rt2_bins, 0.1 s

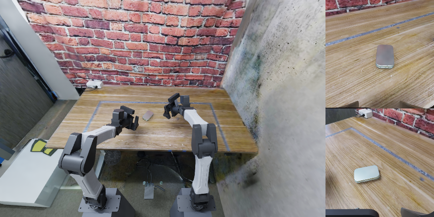R 532 -110 121, 57 67 -47, 74 -67 -4, 74. L 458 139 79, 77 -39 -51, -45 -89 0, 72. Camera -122 -43 828, 70 -3 -71, -1 -100 4

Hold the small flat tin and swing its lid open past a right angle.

0 132 134 120 129 127 134 0 134 125 126 127 126 128 5
